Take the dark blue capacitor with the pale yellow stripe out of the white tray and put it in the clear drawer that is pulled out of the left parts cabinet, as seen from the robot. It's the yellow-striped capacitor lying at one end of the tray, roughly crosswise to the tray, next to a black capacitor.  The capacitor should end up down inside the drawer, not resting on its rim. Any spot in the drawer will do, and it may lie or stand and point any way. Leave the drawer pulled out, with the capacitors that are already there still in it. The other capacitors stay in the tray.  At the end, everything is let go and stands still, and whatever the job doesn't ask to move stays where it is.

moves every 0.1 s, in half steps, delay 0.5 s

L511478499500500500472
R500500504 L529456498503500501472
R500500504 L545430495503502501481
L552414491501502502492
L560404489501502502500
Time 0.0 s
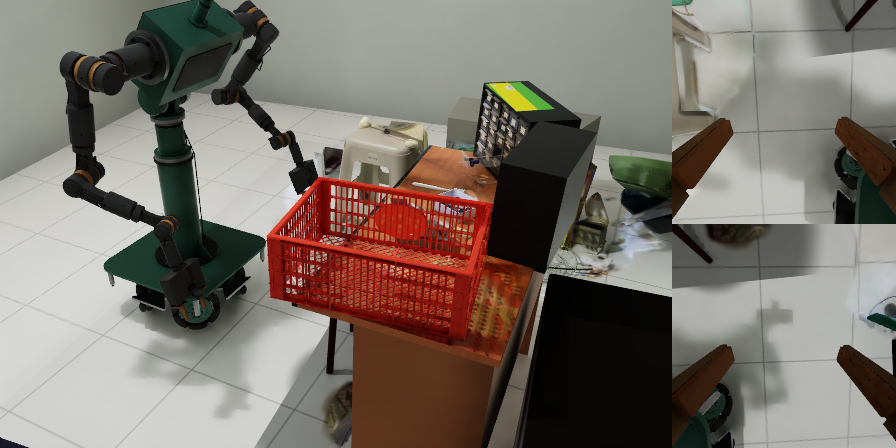C529 R388802636528595484453499412072e301707675 L475801829531594484454501411068e394703880 E500533

L560402489503502501500
L562400490503502501500
L562400490
L564398489502502499500
L561398488503502501500
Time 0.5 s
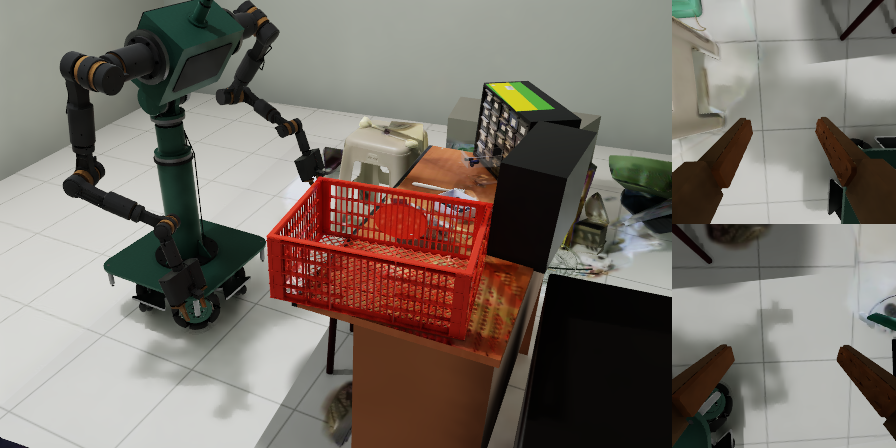C529 R389802636528595484453499412072e301707675 L484782827527595486452501412044e402704881 E500533

L563398487501502502500
L563398487501502502500
L564396489
L566396488502502499500
L564396489
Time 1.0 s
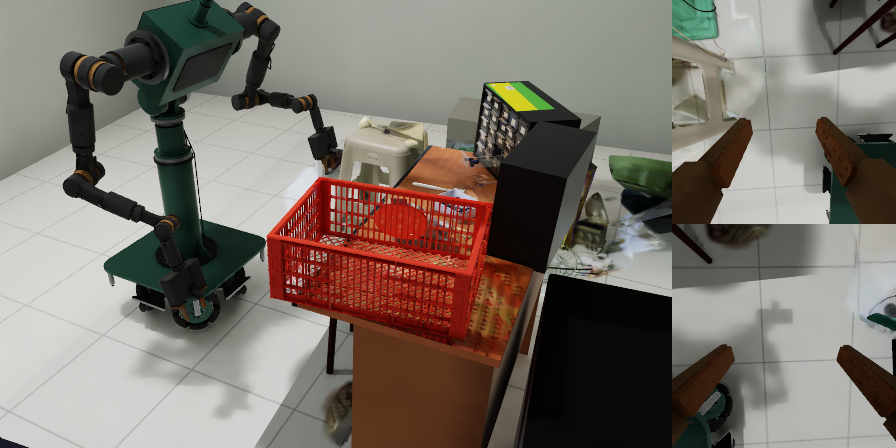C529 R389802636528595484453499412072e301707675 L496759825524596488451501413044e419707879 E500533

L564394489502502499500
L562394490503502501500
L563394487
L563394487500500500500
L560394489501500502500
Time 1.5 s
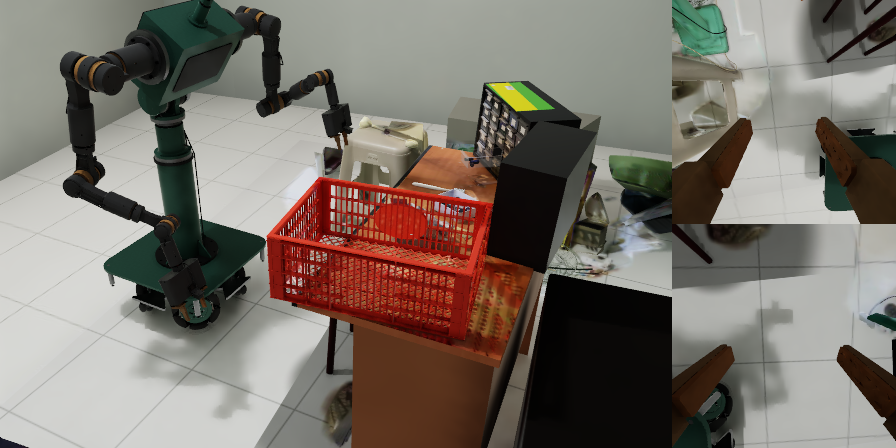C529 R389802636528595484453499412072e301707675 L509733822521597489448501414044e446706871 E500533

L562392490501500502500
L560392489
L556398491502500499500
L553404490503502501500
L541424492
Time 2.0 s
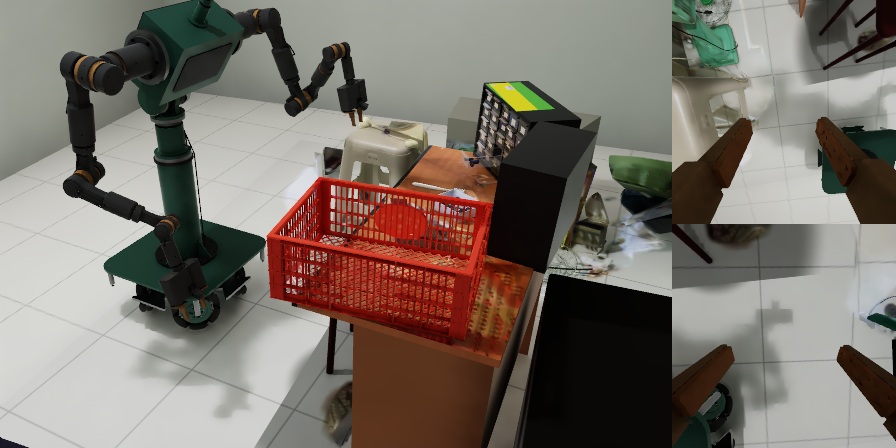C529 R389802636528595484453499412072e301707675 L523708819517598490446501416044e473696860 E500533

L529442496
L515470499e522470504
L507490501e510486511
L504496503
L504496503
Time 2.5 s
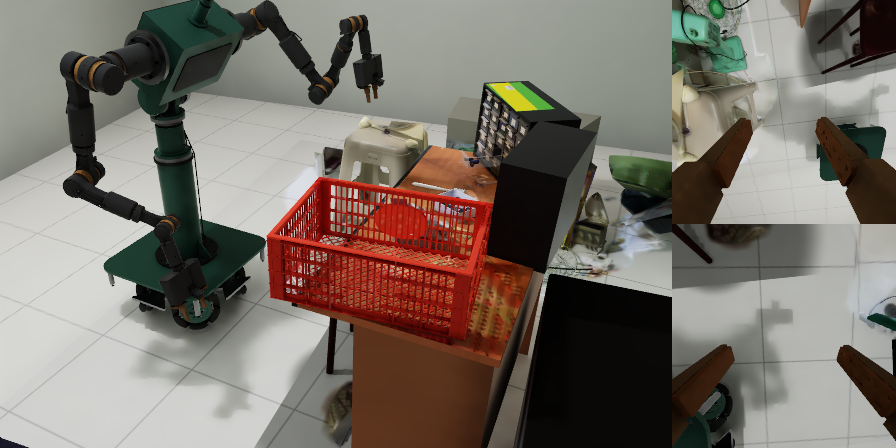C529 R389802636528595484453499412072e301707675 L536684816516598492445502416044e492680851 E500533

L504496503
L501494502
L501494502
L503496501
L503496501
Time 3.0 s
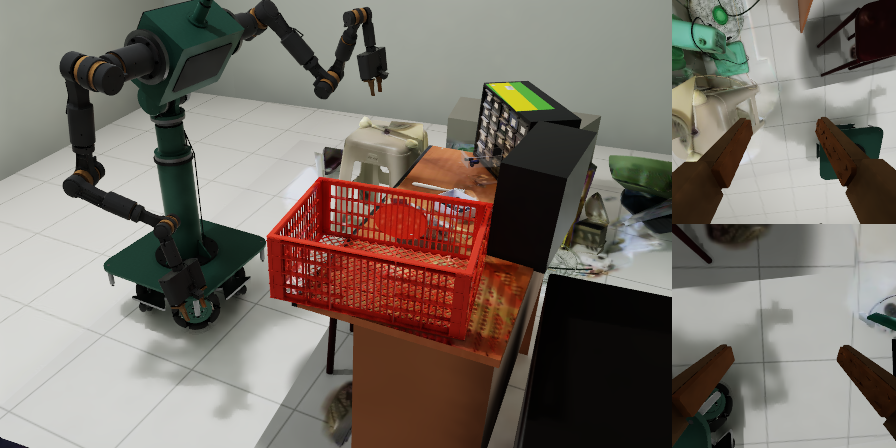C529 R388802636528595484453499412072e301707675 L538681816516598492445502416044e497675849 E500533

L504496503
L504496503
L503496501
L503496501
L502496504
L502494504
L503494501
L503496501
L503496501
L503496501
L504496503
L504496503
L501496502
L501496502
L504494503
L504494503
L503496501 B505497497
L503496501 B509495494
L503496501 B513493492
L503496501 B516491491
L502496504 B518491491
L502496504 B518491490
L502496499 B518491490
B518491490
B518490490
B518490491
B518490491
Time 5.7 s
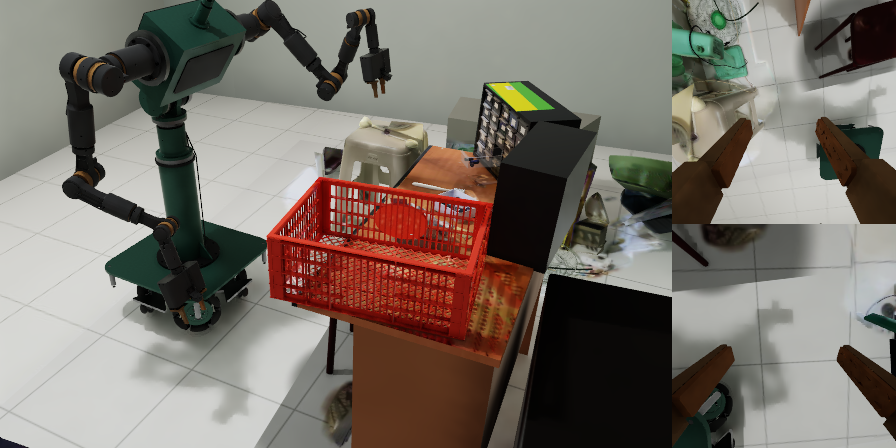C529 R389802631528595483451499413072e302707672 L541681809516598491444502417044e500675843 E500533

B518491491
B517491490
B517491490
B517491490
B518491490
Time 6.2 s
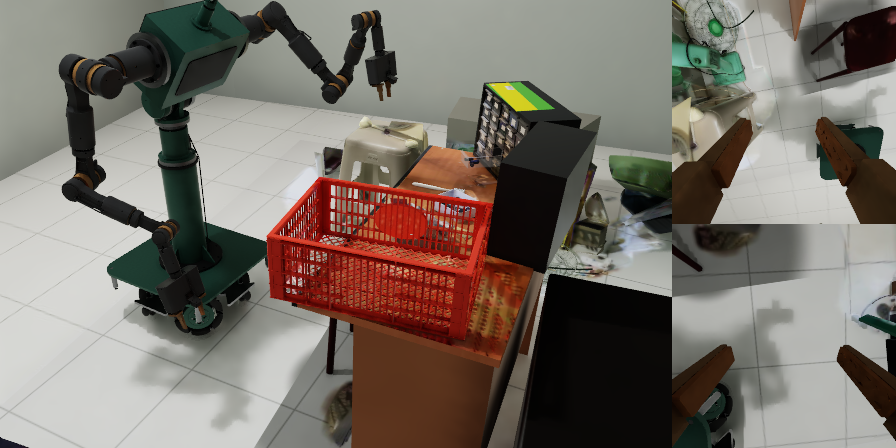C529 R389802625527595483449499414072e303707668 L546681799516598491442502419044e505675835 E500533

B518491491
B518490491
B518490491
B518490490
B518491490
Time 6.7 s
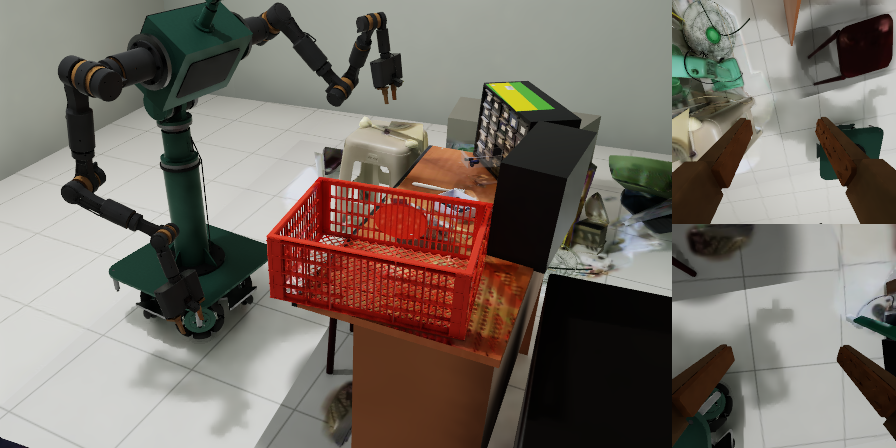C529 R389802619527595482447499415072e304707664 L550681789516598491440502420044e510675826 E500533

B518491490
B517491490
B517491490
B517491491
B518491491
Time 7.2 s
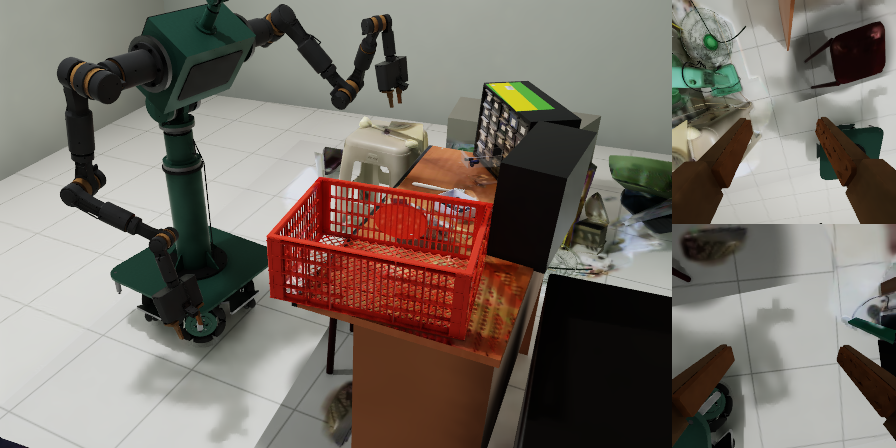C529 R389802612526595481445499416072e305707659 L554681778515598490438502422044e515675816 E500533

B518491491
B518490491
B518490490
B518490490
B518491490
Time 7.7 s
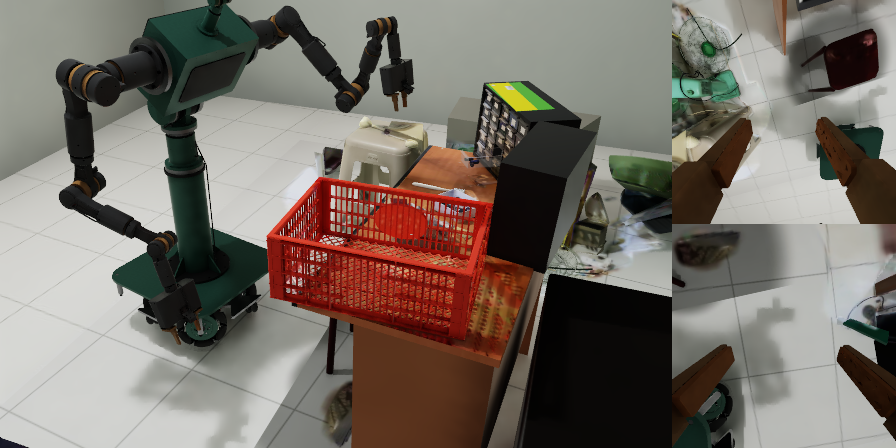C529 R389802606526595481443499418072e306707656 L557681770515598490436502423044e519675808 E500533

B518491490
B518491491
B518491491
B518491491
B518491490
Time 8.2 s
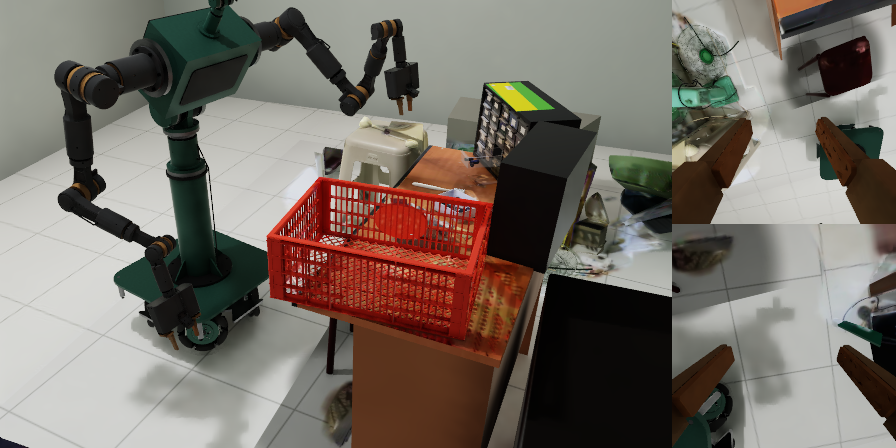C529 R388802600525595480441499419072e307707651 L561681759515598490435502424044e524675798 E500533

B517491490
B517491490
B517491490
B518491491
B518490491
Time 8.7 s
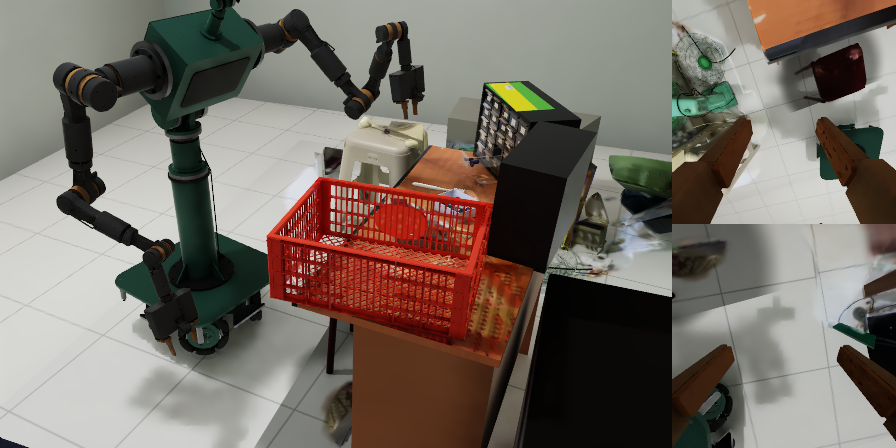C529 R388802594525595480440499420072e308707647 L564681749515598489433502426044e528675789 E500533

B518490491
B518490490
B518491490
B518491490
B518491490
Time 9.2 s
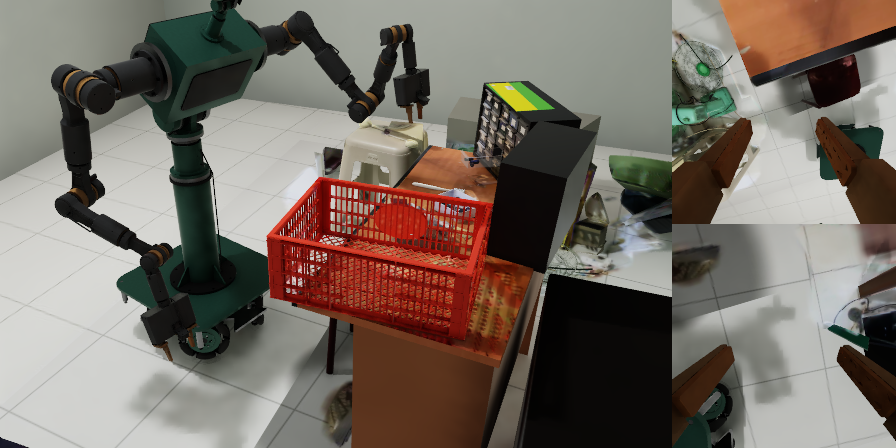C529 R387802588525595479438499422072e308707643 L567681739514598489431502428044e532675780 E500533

B518491491
B518491491
B518491491
B518491491
B518491490
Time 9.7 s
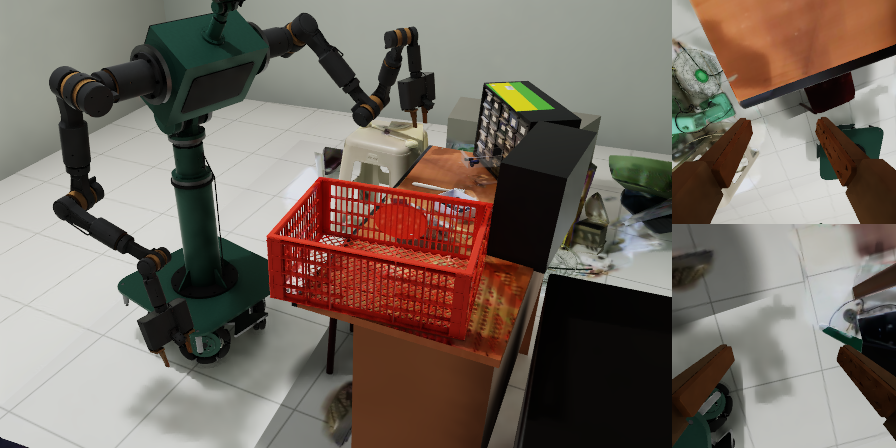C529 R387802582524595479436499423072e309707639 L569681729514598489429502429044e535675770 E500533

B518491490
B518491490
B517491490
B517491490
B517491490
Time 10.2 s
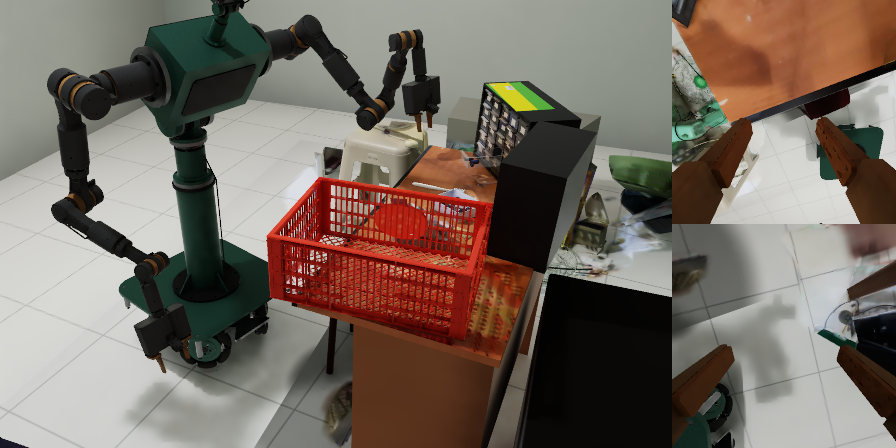C529 R386802576524595478434499425072e309707634 L572681719514598488428502431044e539675761 E500533

B518491491
B518491491
B518491491
B518491491
B518490490
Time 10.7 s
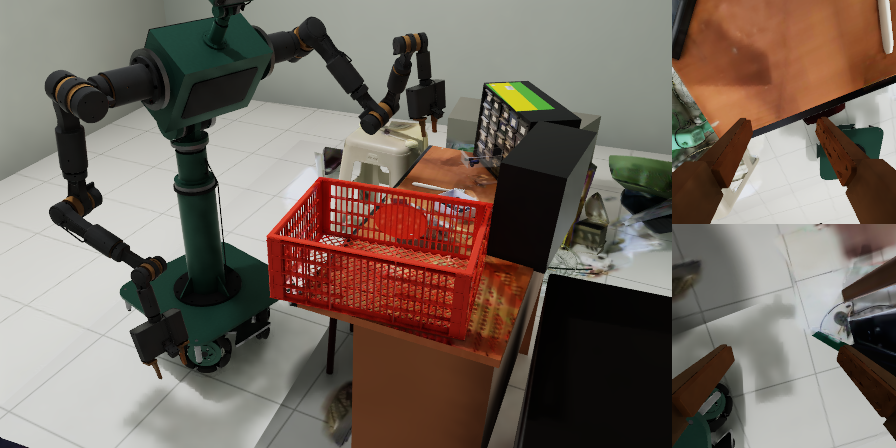C529 R385802570523595477433499426072e310707630 L574681708514598488426502432044e542675751 E500533

B518490490
B518490490
B518491490
B518491490
B518491491
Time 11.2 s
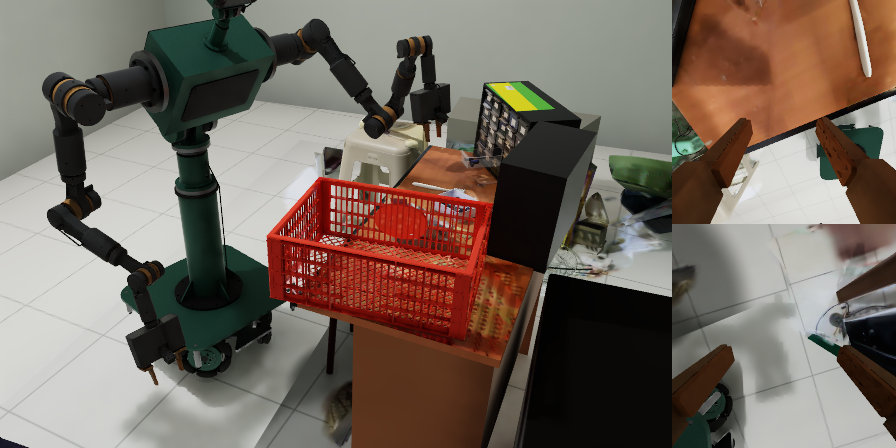C529 R383802563522595477431499428072e310707625 L576681697513598488425502434044e545675741 E500533

B518491491
B518491490
B518491491
B518491490
B518491490
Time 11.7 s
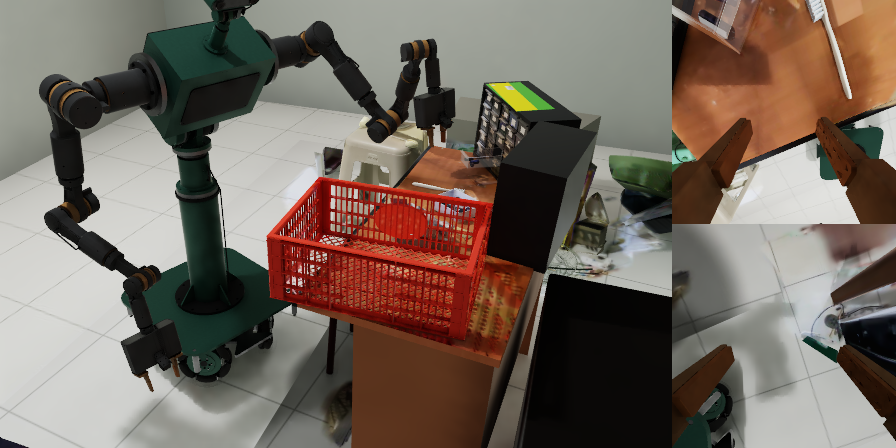C529 R382802558522595476429499429072e310707621 L578681687513598487423502436044e547675732 E500533

B518491490
B518491491
B518491491
B518491491
B518491491
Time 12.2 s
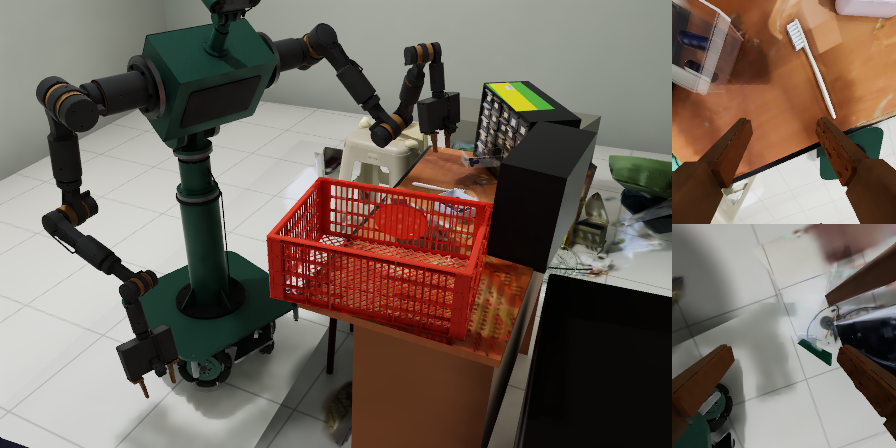C529 R381802552521595476428499431072e310707617 L579681677513598487422502438044e550675722 E500533

B518491490
B518491490
B518491490
B518491490
B518491490
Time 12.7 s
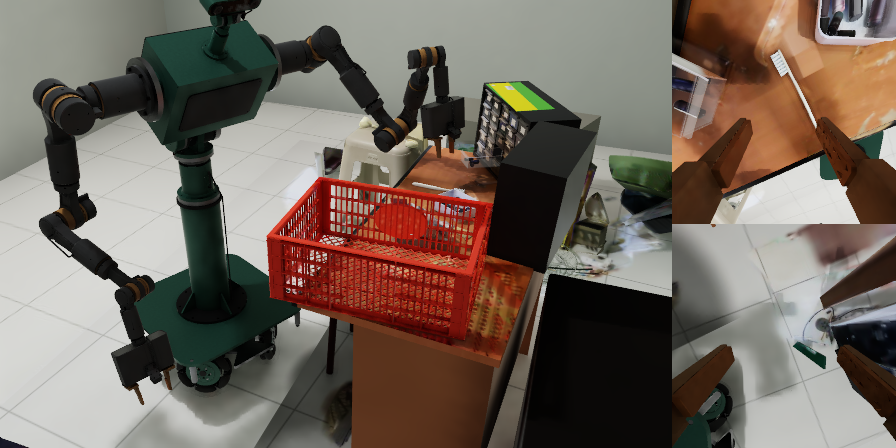C529 R379802546521595475426499433072e310707613 L580681666512598487420502439044e552675712 E500533

B518491491
B518491491
B517491491
B517491491
B517491490
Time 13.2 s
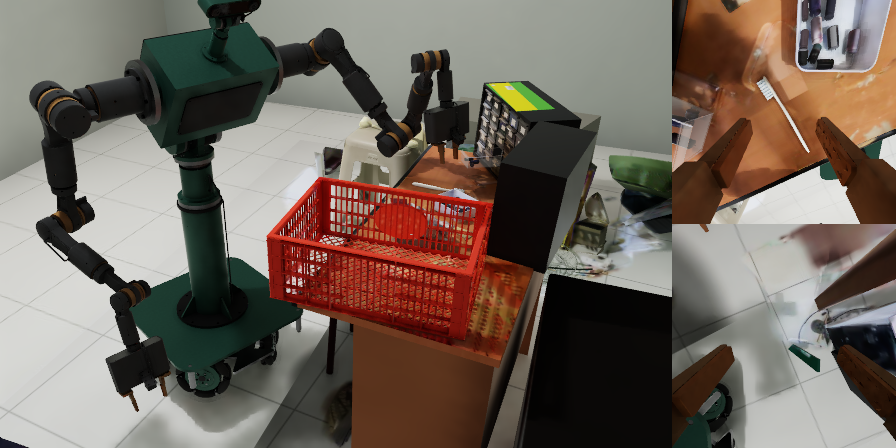C529 R377802540520595475425499434072e310707608 L581681656512598487419502441044e554675702 E500533

B518491490
B518491490
B518491490
B518491491
B518491490
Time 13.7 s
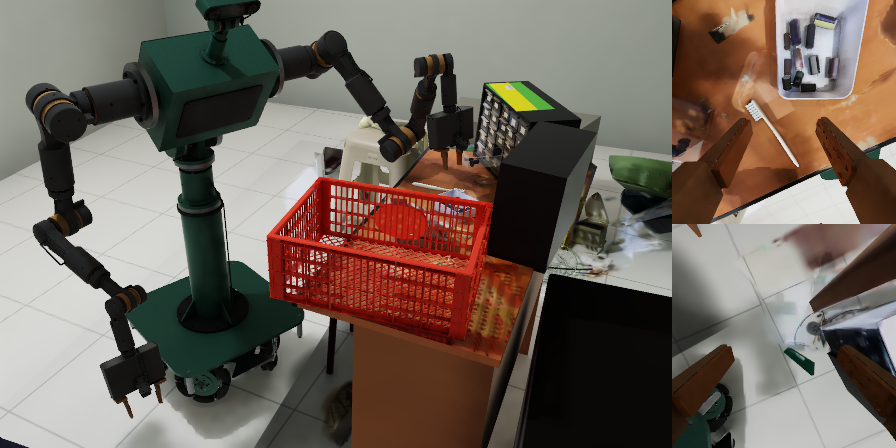C529 R375802534520595474423499436072e309707604 L582681645512598486418502443044e556675692 E500533

B518491490
B518491490
B518491491
B518491491
B518492491
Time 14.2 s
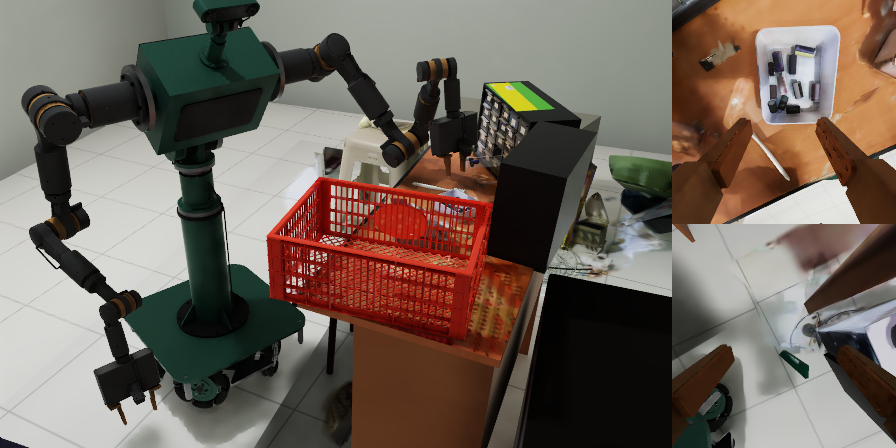C529 R373802528519595474422499438072e309707600 L582681635511598486416502445044e557675682 E500533

B514494493
B509496496
B505498498
hold
hold
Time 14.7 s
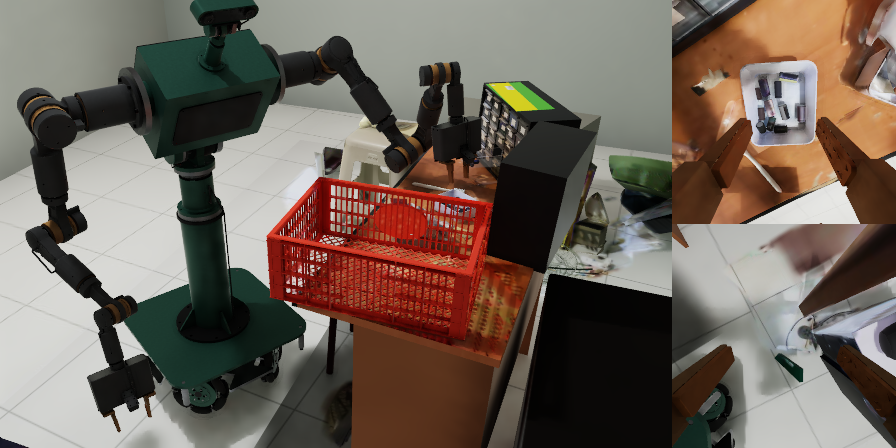C529 R371802523519595474420499440072e308707596 L583681624511598486415502447044e559675673 E500533

hold
L503512500505500504500
L507524498508502506500
L508528496508502506500
L507526498506502505500
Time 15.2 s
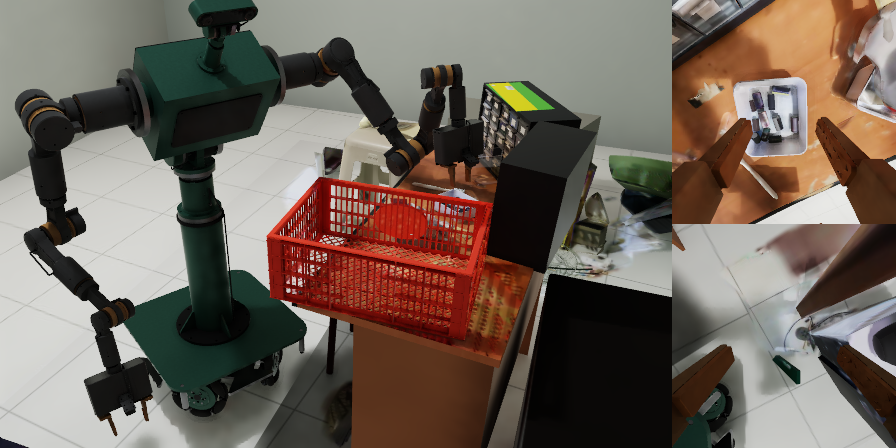C529 R370802521518595473420499440072e308707594 L583681620511598486415502448044e559675669 E500533

L505526496506502505500
L505528496506502505500
L507528498506502505500e507498510
L507528498508502506500e508496509
L507528498508502506500
L507528498506502505500
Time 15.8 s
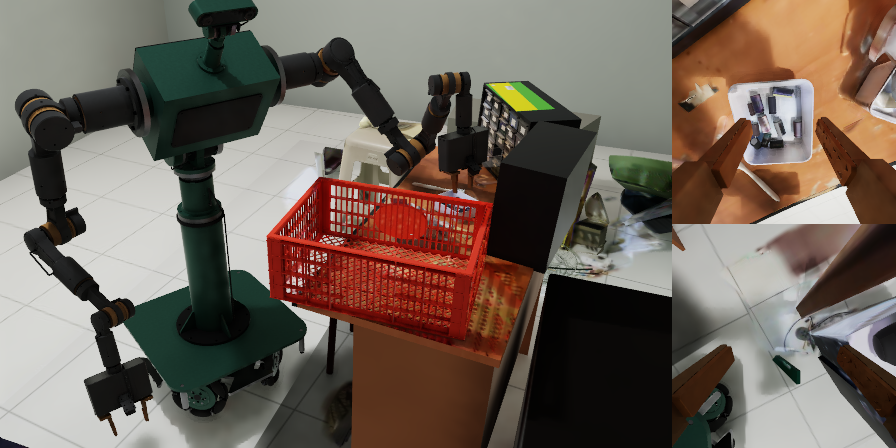C529 R370802521518595473420499440072e308707594 L585686619506599491414501448044e560675670 E500533

L504520498505502504500
L502520497
L502526497503500502500
L501528498
L498518499
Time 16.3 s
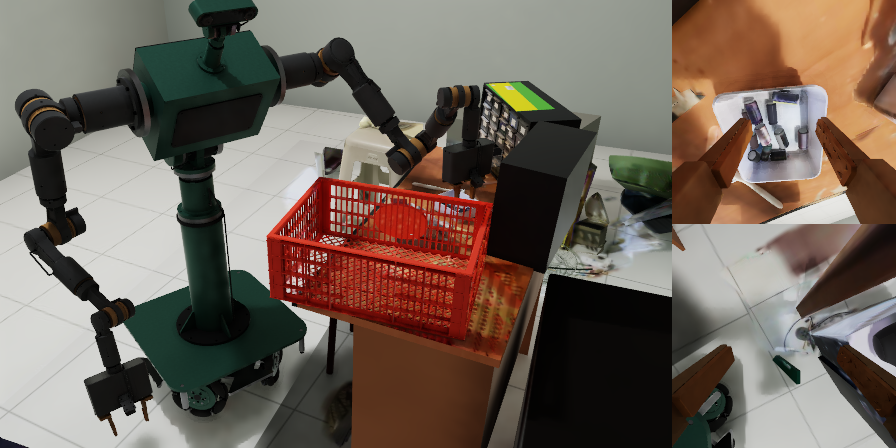C529 R371802521518595473420499440072e308707594 L587694618501600498413500450044e561675671 E500533

L498518499
L498524499
L498526499
L498526499
L498516499500502500481
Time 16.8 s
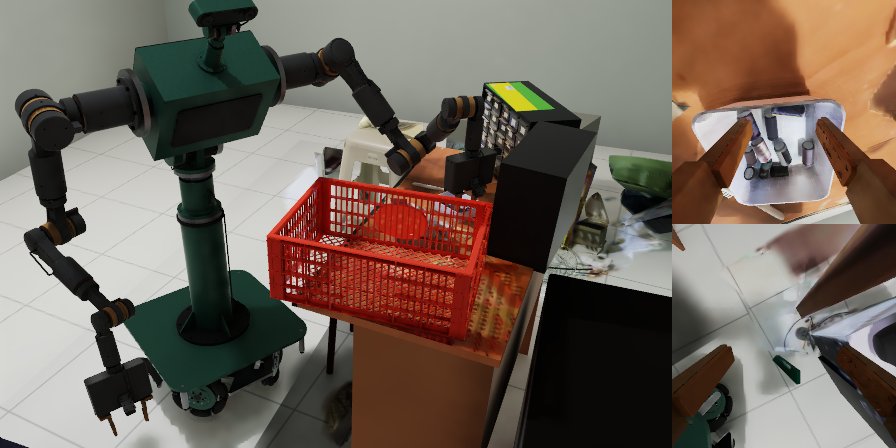C529 R371802521518595473420499440072e308707594 L587699618500600500413499450044e560676672 E500533

L498506499500502500481
L500500500500500500489
hold
hold
hold
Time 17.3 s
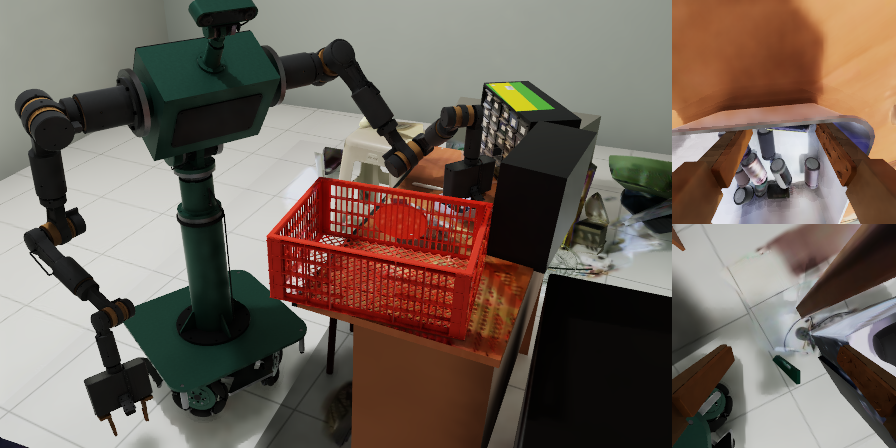C529 R371802521518595473420499440072e308707594 L587704617500600499413500451033e559678673 E500533

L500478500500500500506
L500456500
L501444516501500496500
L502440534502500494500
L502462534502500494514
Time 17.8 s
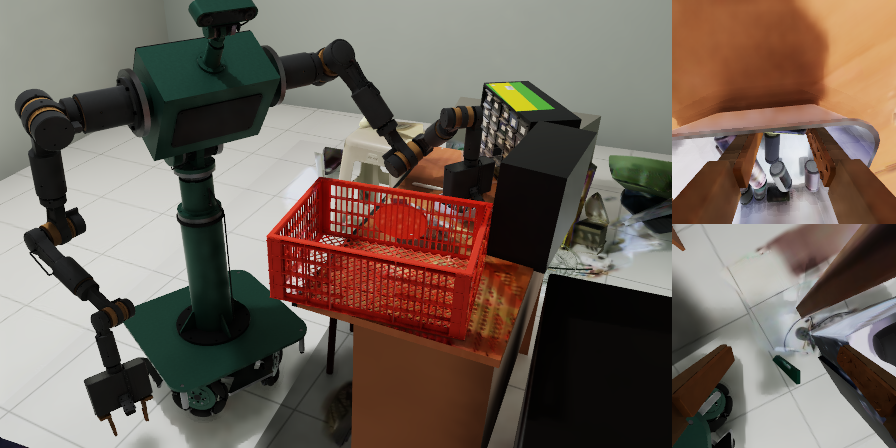C529 R371802521518595473420499440072e308707594 L587704618499600500413500451030e560677673 E500533

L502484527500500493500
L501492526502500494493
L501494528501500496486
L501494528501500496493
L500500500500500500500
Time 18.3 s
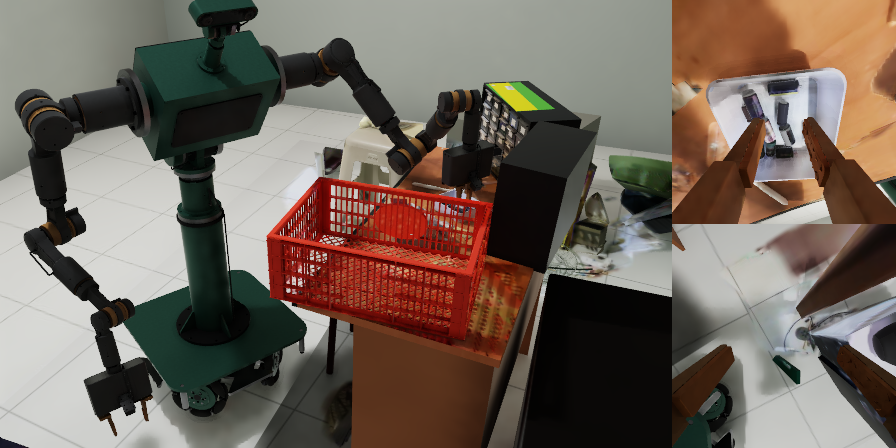C529 R370802521518595473420499440072e308707594 L587693622503600501413503451032e561675673 E500533

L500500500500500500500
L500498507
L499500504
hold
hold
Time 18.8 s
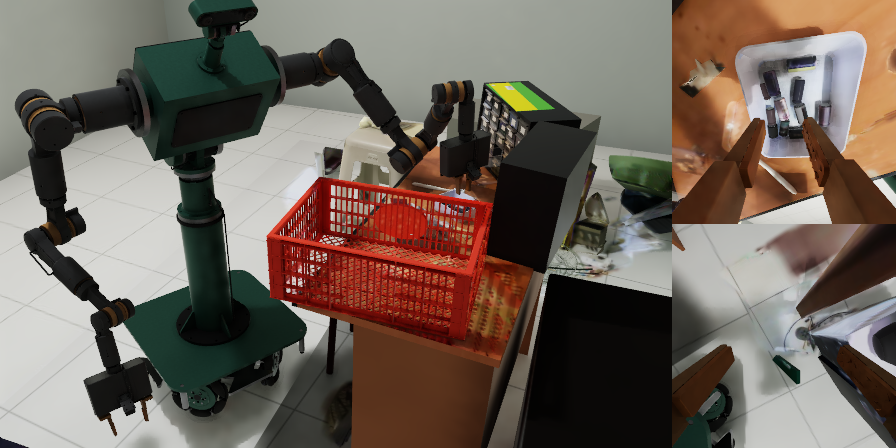C529 R370802521518595473420499440072e308707594 L587691628506600502413507451025e562675676 E500533

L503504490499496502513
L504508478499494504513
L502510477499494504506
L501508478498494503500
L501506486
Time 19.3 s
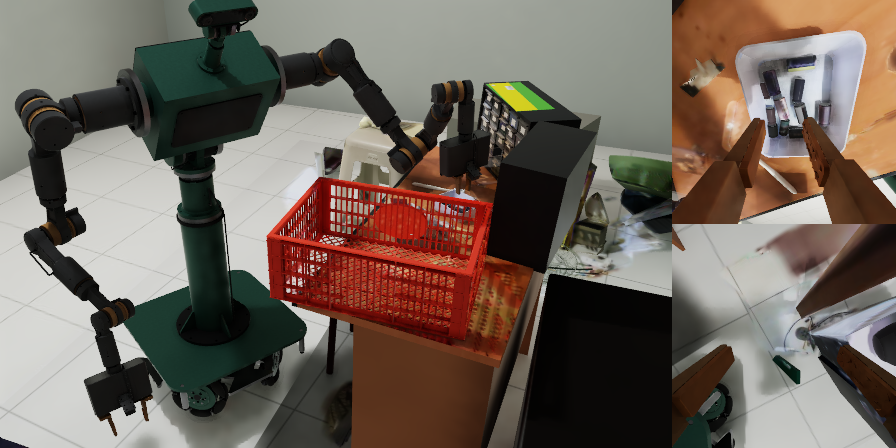C529 R370802521518595473420499440072e308707594 L587691628507600502413507452025e562675675 E500533

L500506490500498503500
L501510488500496503500
L502510487
L501510488499498502500
L500508490498496503500
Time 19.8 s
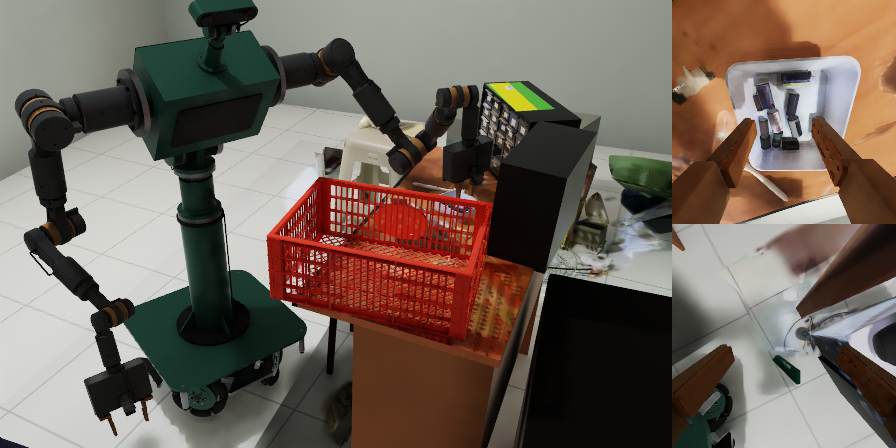C529 R370802521518595473420499440072e308707594 L587693624504600501415504447038e561675673 E500533

L502508491
L500508493
L500506493500498503500
L500506493
L500504493
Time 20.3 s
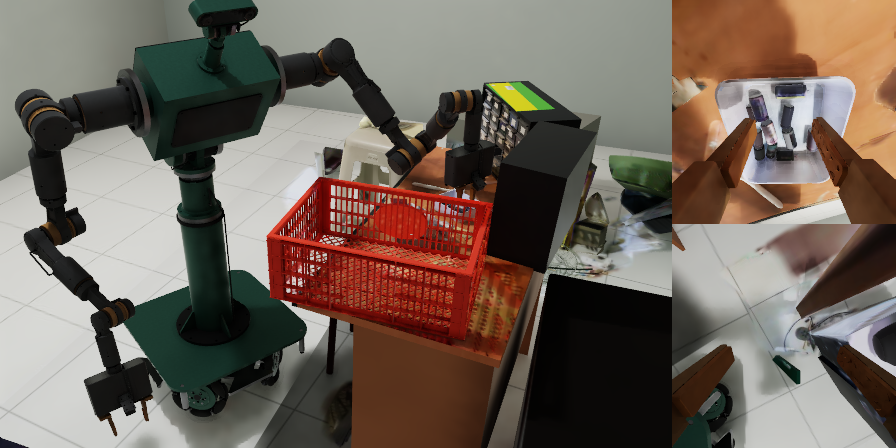C529 R370802521518595473420499440072e308707594 L588696621502600501417502445038e561675672 E500533

L501504496
L501504498
L500506500
L498506499
L498506499
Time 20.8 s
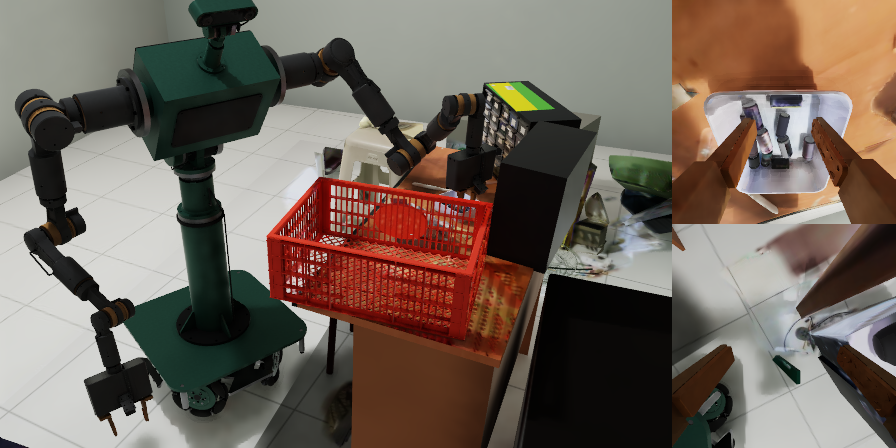C529 R370802521518595473420499440072e308707594 L588697619500600500418500443038e560675671 E500533

L500506500
L500506500
L500506500
L500504500
L500504500
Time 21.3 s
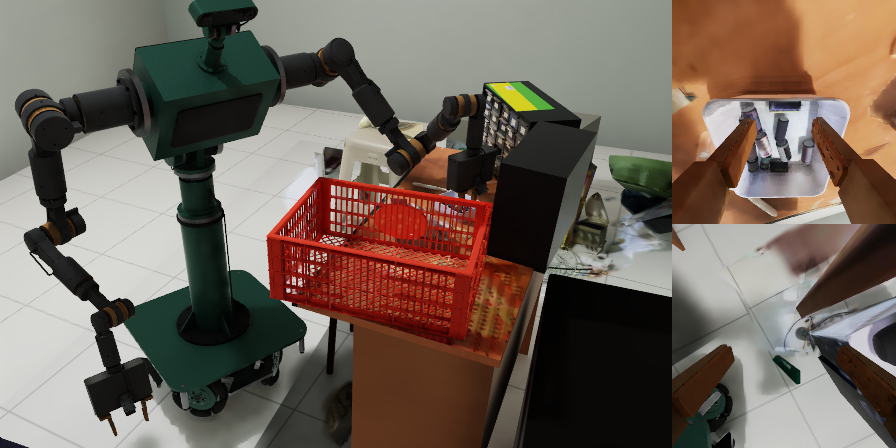C529 R370802521518595473420499440072e308707594 L588697618500600500418500443038e560675671 E500533

L500506500
L500506500
L500506500
L500504500
hold
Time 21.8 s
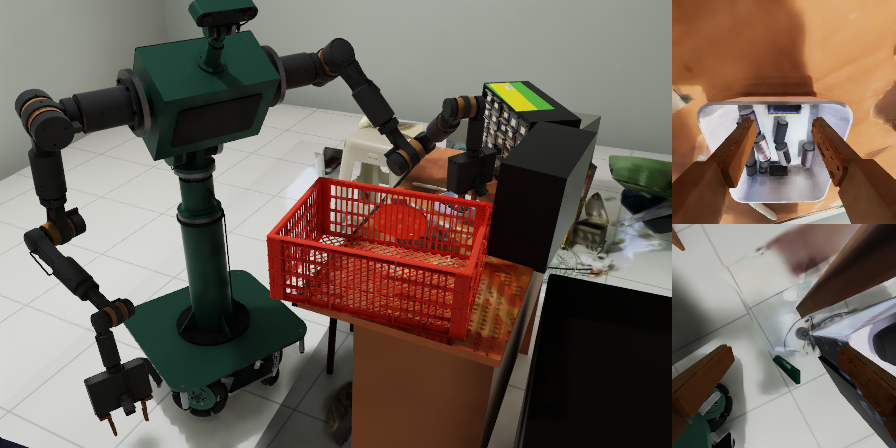C529 R370802521518595473420499440072e308707594 L588698618500600500418500443038e560676671 E500533

hold
hold
hold
L498512499500498500500
L497524498
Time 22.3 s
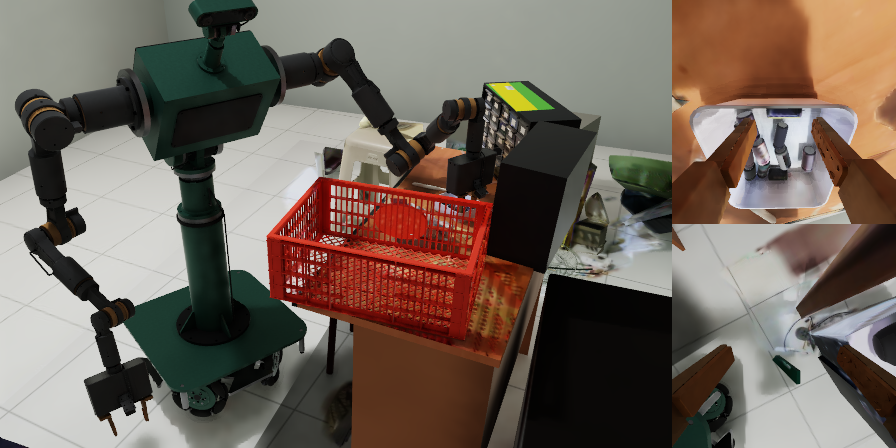C529 R370802521518595473420499440072e308707594 L588699618500600500418500443038e560677671 E500533

L497522498
L498518499
L500520500
L499514502500498500487
L499504502500498500487
L500500500500500500494
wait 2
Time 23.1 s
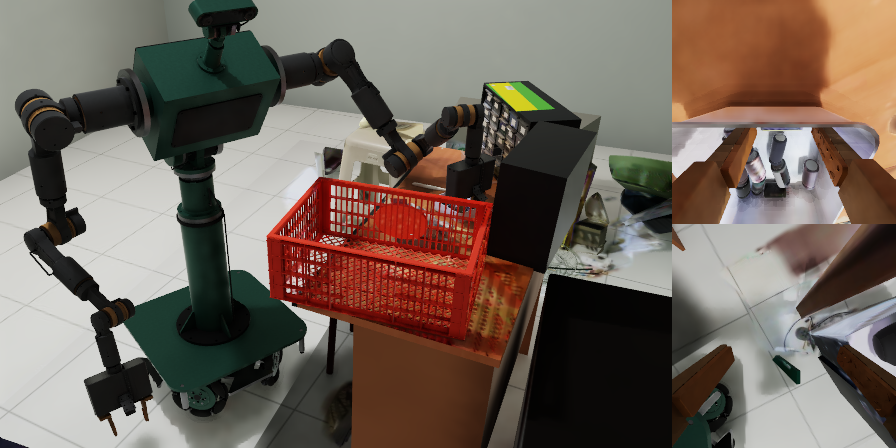C529 R370802521518595473420499440072e308707594 L588705617501600499418500442038e559678672 E500533

hold
L500478500500500500507
L500454500
L501442516500500497500
L500440533500502493500
L502462534502502494500
L502484527502500494500
